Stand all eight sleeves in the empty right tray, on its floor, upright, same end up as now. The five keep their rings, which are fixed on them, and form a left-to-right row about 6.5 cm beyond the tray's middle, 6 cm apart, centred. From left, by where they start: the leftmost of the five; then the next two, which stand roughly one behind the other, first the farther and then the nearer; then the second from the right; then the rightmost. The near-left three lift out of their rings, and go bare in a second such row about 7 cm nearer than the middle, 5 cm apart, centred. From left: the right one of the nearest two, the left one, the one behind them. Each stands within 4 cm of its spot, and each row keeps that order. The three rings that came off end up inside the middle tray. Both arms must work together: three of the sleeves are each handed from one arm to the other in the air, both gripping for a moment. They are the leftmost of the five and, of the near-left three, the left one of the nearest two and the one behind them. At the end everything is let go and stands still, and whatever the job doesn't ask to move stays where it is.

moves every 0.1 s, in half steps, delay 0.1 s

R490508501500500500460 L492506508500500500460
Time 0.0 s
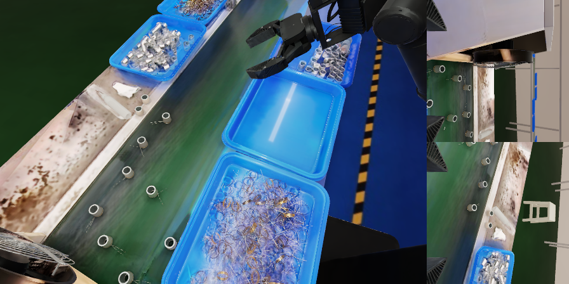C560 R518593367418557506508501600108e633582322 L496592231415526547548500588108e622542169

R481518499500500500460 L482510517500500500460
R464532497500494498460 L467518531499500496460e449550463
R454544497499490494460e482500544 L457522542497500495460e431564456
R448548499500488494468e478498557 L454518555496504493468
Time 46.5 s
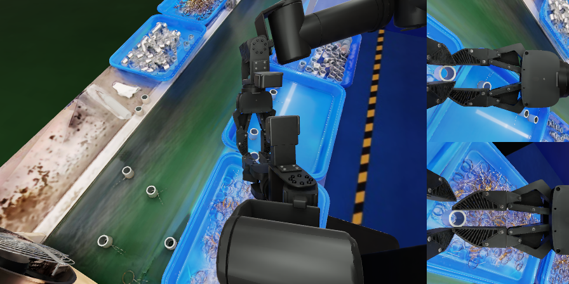C560 R528624314506571430400500491039e608558373 L528620314494570571600500509024e524579192

R502500500500500500476
R502500500500500500476
R500500500500500500482
R500500502500500500491
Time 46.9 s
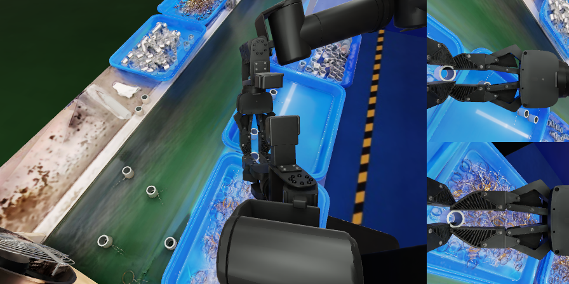C560 R528624313506571430400500491024e608558373 L528620314494570571600500509024e524579192

R500500502500500500491
R500500502500500500491
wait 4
L500500500500500500516
L500500498500500500516
L498500499500500500513
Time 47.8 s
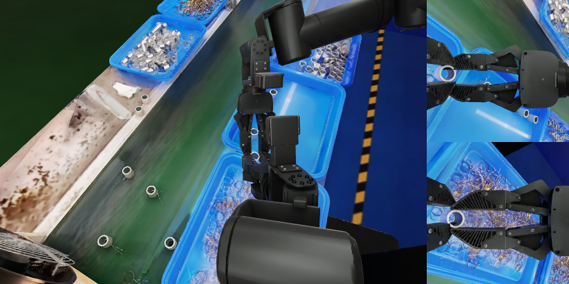C560 R528625314506571430400500491024e608558373 L528620314494570571600500508030e524579192

L500500498500500500506
hold
hold
hold
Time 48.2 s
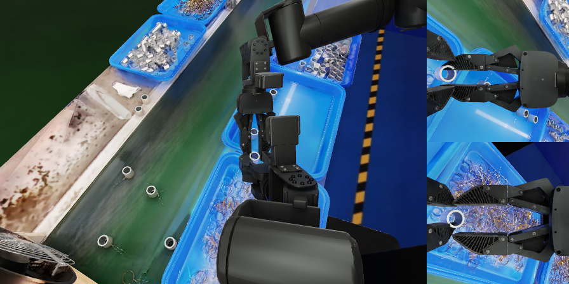C560 R528625314506571430400500491024e608558373 L528619314494570571600500509039e524579191

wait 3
L500492492
L502482483
R499500513 L484482469
R498500525 L465484459
R511502545 L444492459499492502500
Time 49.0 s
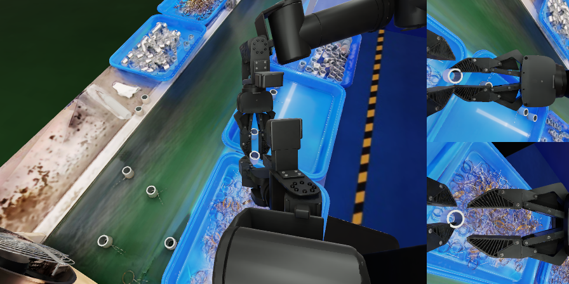C560 R528625315507571429400500491024e609557373 L526617309495570571600499508039e524578188

R527500557500504500490 L437498465500486502500
R546504558502510500490 L438506468500478500500
R557504552502512500490 L440512468498470500500
R565504543501512498490 L441510472500466498500
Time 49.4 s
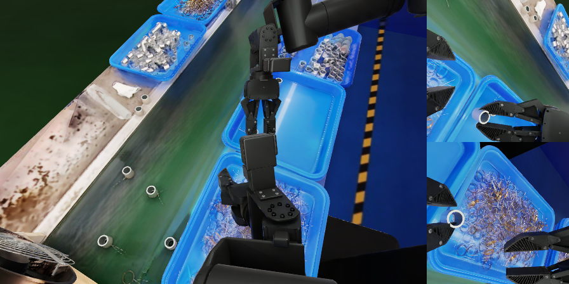C560 R534624325503571429400499495024e613549377 L513616302485570570598501521039e524575180

R566506541501516498490 L441512470500466498500
R568506540501516496490 L439512470500466498500
R573506541501514496490e510400524 L443514471501466498500
R572508539501514496490 L441514472502464500500
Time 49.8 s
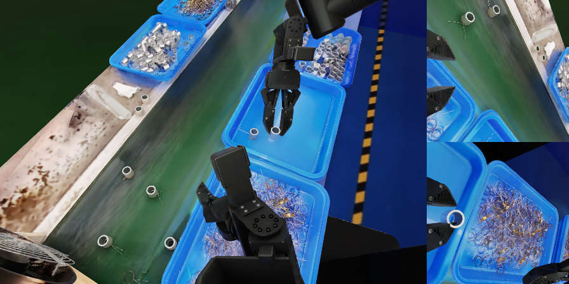C560 R545624333494571429400498507024e619532382 L500618296469570564590501544039e530578178

R576510538500514494490 L443514471500464498500
R579512542500514494490 L444512473500466498500
R581516543502514493490 L442512474501466498500
R577518544500514494490 L443514471501466498500
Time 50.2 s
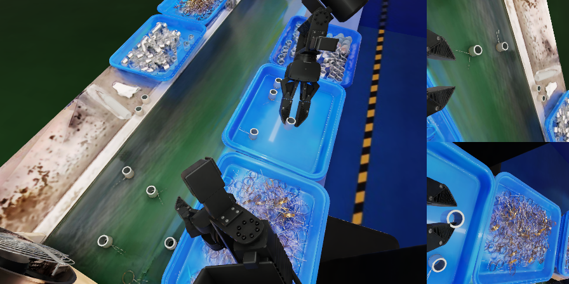C560 R556624341486570430402498518024e613513386 L487620290453570554576501565039e536581179

R571518544501514496490 L443514471500466498500
R563526544501516498490 L441512472500464498500
R562530542501516496490 L442512474502464500500
R552538534500514498490 L442514474502466500500
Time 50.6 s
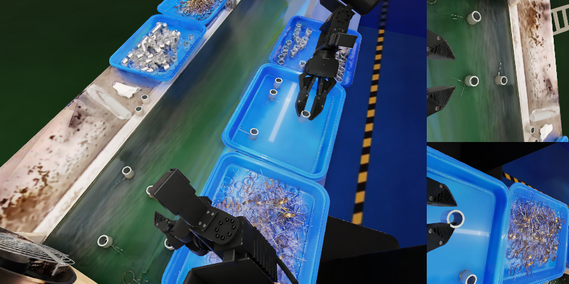C560 R569628349479571432404499528024e613510386 L475622283441570540557500582039e540584183

R542542528500510498490 L443518471500466498500
R528542520500508498490 L441518472500464498500e515516544
R520542515 L443518471500464498500e511514545
R508534508 L445522473501466498500
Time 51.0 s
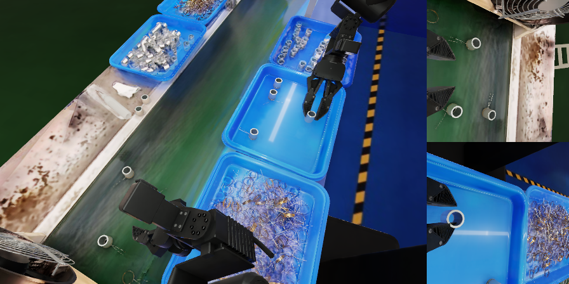C560 R577636354477571433406501534024e618518385 L462626277433570524534500594039e543587190

R499528504 L446524477500470500500
R495516503 L465514486500480500500
R497510503 L473512490502488500500
R499508502 L470514489500488500500e477494500
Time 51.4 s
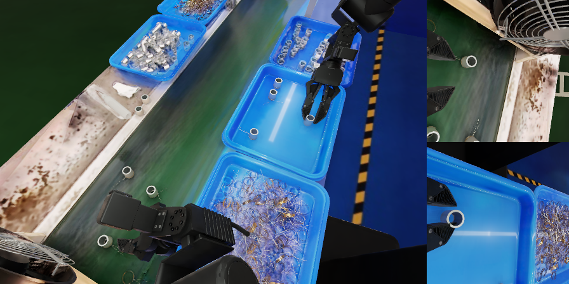C560 R577640355476571433406501534024e622524383 L454630273430571512517500599039e543588196

R500508500 L472514489500490500500e473492499
R498504500 L482508494498496500500
R499502502500500500516 L486508495500498500500
R499502502500500500516 L487508497
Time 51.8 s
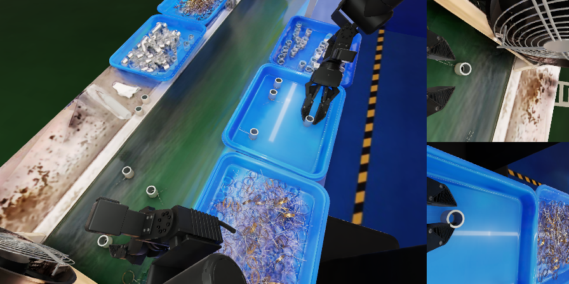C560 R577641355476571433406501534025e623526383 L449632270430570508511500599039e540587196

R498500500500500502514 L486508495500498500500
R500500500500500502506 L486506495e480492493
L489504497500498500500e479492491
L491504496
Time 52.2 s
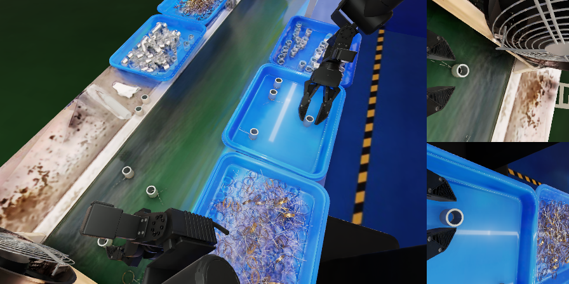C560 R577641355476570433406500534039e623526382 L447634269430571507510499600039e538586195

L491506498
L493506498
L496502499
hold
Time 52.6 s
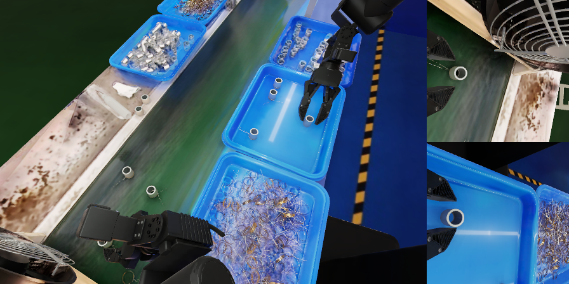C560 R577641355476571433406500534039e623526382 L445635269430571507510500600039e537586195

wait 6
L492508502
L486514502
L480518501
L480520503
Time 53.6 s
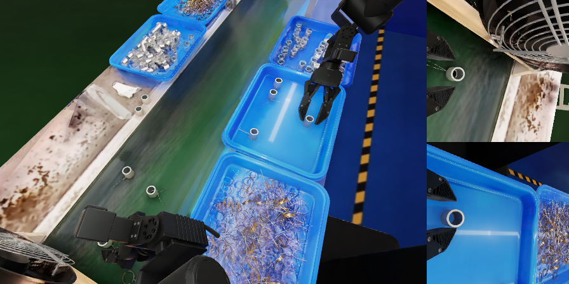C560 R577641355476571433406500534039e623526382 L443637269429571507510500600039e536585195

L482518503
L488512503
L490508502e483492498
L491508504e481492499
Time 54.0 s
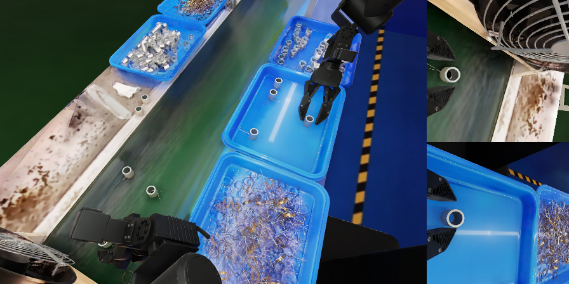C560 R577641355476571433406500534039e623526382 L440640269430571507510500600039e534585197

L487510499
L490510501
L492508500
L494506501
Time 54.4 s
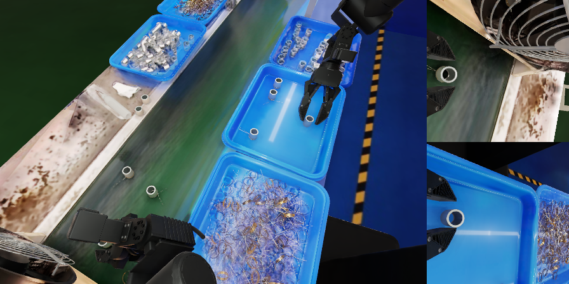C560 R577641355476571433406500534039e623526382 L438642269429571507510500600039e531584197

L497502503
hold
L501500504500498500475
L501500504500498500475
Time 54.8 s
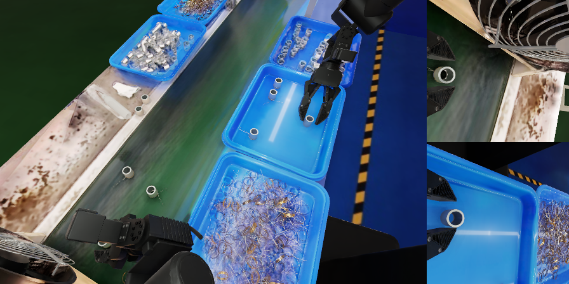C560 R577641355476571433406500534039e623526382 L437642269429571507509500600037e531584197

L501500504500500500481e493496496
L500500500500500500492e492496494
L497500497498500500492
L500500498500500500492
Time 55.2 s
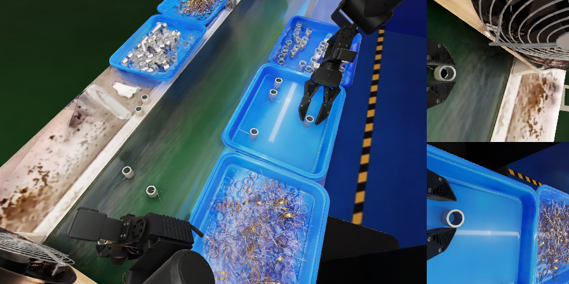C560 R577641355476571433406500534039e623526382 L437642269429571507509500600024e530583197

hold
hold
hold
hold
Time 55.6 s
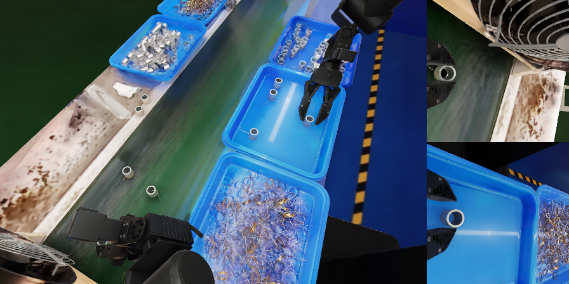C560 R577641355476571433406500534039e623526383 L437642269429571507509500600024e530583197

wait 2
R500488500 L500494500
R500476500 L500488500
R491456498 L500478500
R483444492 L498470499
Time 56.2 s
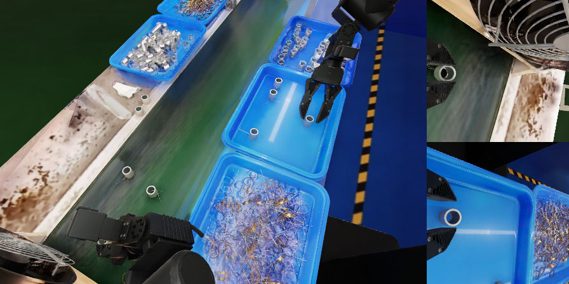C560 R576638355475570434406499535039e621522384 L438641269430571507510500600024e530583196

R470444487501496498500 L503454503
R462452481501492498500 L511446510
R449462478500490500500 L526446522500510502490
R440470476500488500500 L539452529500518502490
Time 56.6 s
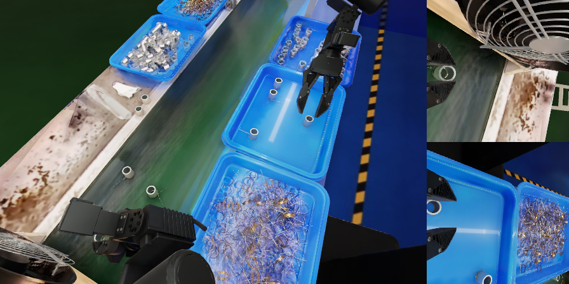C560 R570629352478571433405501532039e613510386 L440632271430571507511500599024e529583195

R431478474500486502500 L550466533500526500490
R429480475499486502500 L557476537500532498490
R427484473499488504500 L559482536500536500490
R427490471499488504500 L559486538500536500490
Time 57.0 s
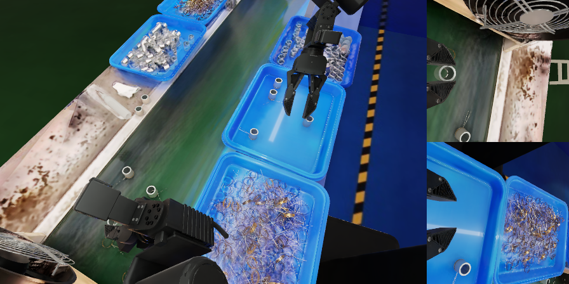C560 R559625347485571431403501523039e612512386 L449625278432570521530500595023e529582191

R428492471499488502500 L561494538500536500490
R425490472499490504500 L560494540500538500490
R414484472498490507500 L557494537498536500490
R406482471496490509500e493618467 L558492539498536500490
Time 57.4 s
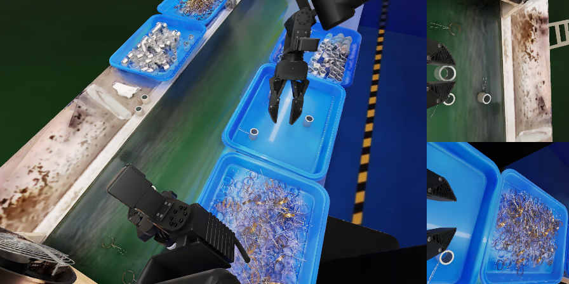C560 R548626342494572430401504512039e622531382 L462623286441571539554499584023e527579185

R411484473498490509500 L560494540500536500490
R419488473500488506500 L556494539500536502490
R425490474501488504500 L557496537500536502490
R425490474499488502500 L558496539498536500490
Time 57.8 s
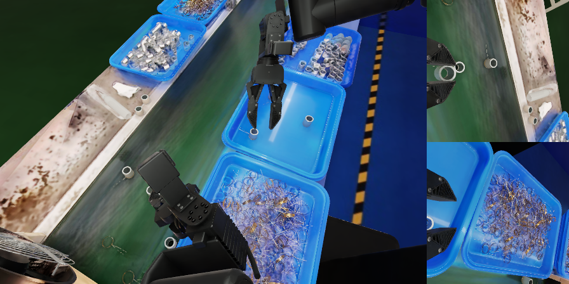C560 R534624336498571430400501504039e616550376 L474622295453570553574499567023e524576183

R428492475499488502500 L558496539498536500490
R425492474500488502500 L556492539500536502490
R431492474500490502500 L557494537500536502490
R436490477499492504500 L557496537498536500490
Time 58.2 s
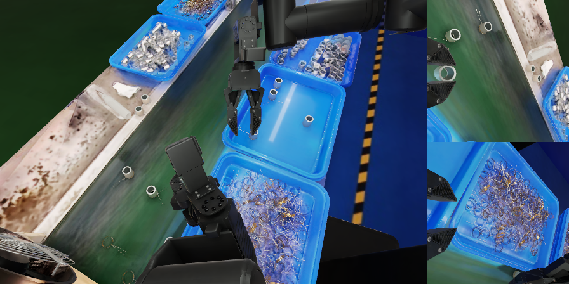C560 R521624331504571430400501495039e603560372 L486621303468570563589499546023e519573184

R450494484 L558494539498536500490
R459494486500496500500 L556492541500536502490e479492524
R478496493e472490505 L533496525500522502490e491498515
R484496496e484484510 L532496521500516500490
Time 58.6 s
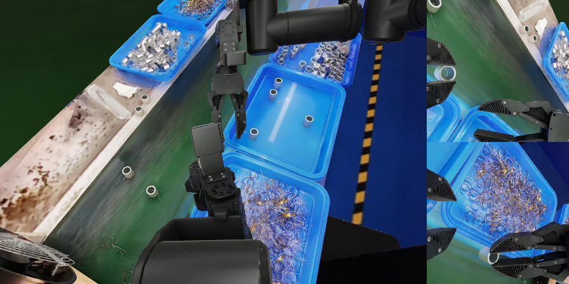C560 R512623327506571429400500492039e594563369 L497620310484571569597500523023e514571187

R490500502 L535496524500518500490
R492498500 L531496523500514500490
R494498500 L523498517500508500490
L522500515500506500490
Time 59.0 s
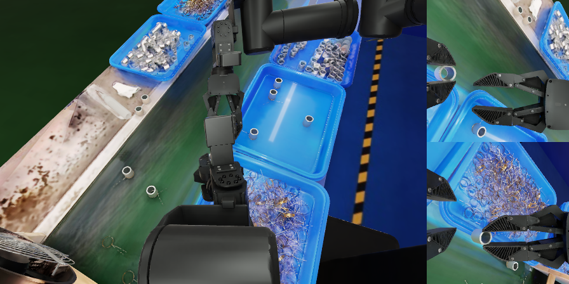C560 R510623327506571430400500491039e591562370 L503620314491571570599500513023e513570190

Re499486511 L522500515500506500490
Re499484513 L515498511
R501498506 L511498510
L511498510500502500490
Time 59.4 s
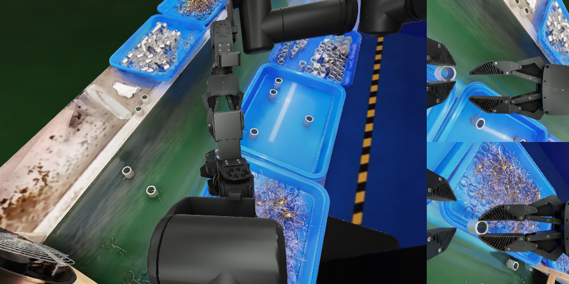C560 R510623327507571430400501491039e591561371 L507620316493571570599500510023e512571192

L513500509
L512500507
L508500506
L510500506
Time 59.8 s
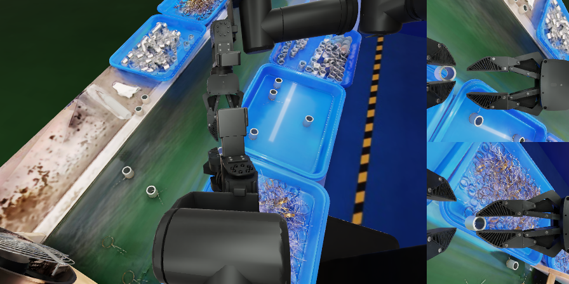C560 R510623327507571430400501491039e591560371 L508619317493571571600500509023e513571193

Re501486510 L512502505
Re501488510 L512502505
L509502502
L504502501
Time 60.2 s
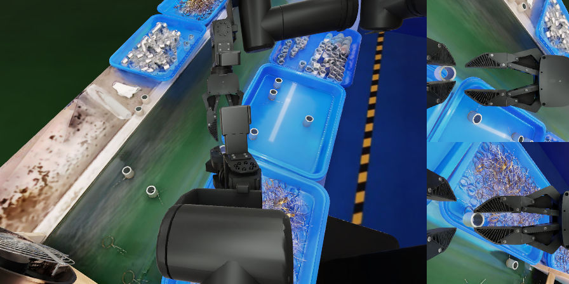C560 R510623327506571430400500491039e590559372 L509619318493570571600500509023e513572194

L504502501
hold
hold
hold
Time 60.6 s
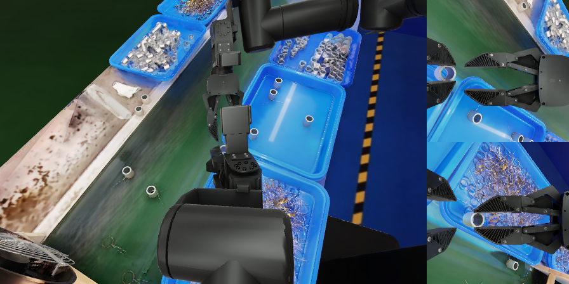C560 R510623327507571430400501491039e590559372 L510619318493571571600500509023e513572194

hold
hold
R500504492
R501506481
R504506474
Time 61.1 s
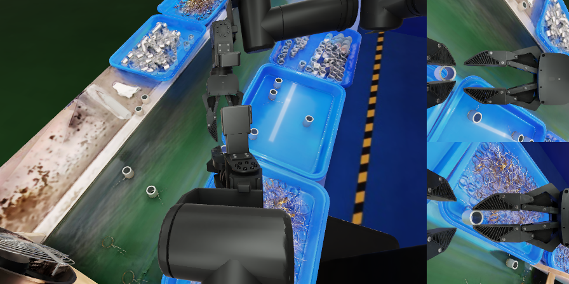C560 R509623326506571430400500492039e590559372 L510619318494571571600500509023e513572194

R504506474
R504506476
R503504481
R502502485
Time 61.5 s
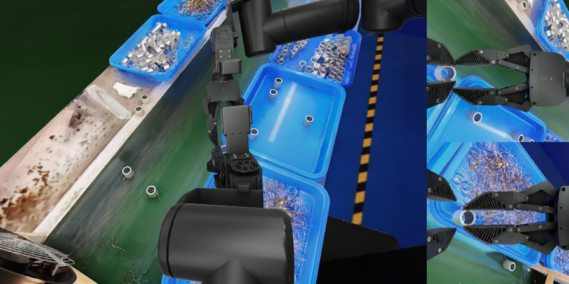C560 R510624322506571430400500492039e591559371 L510619318494571571600500509023e513572194

R502502485
R502502483
R502502485
R501502487
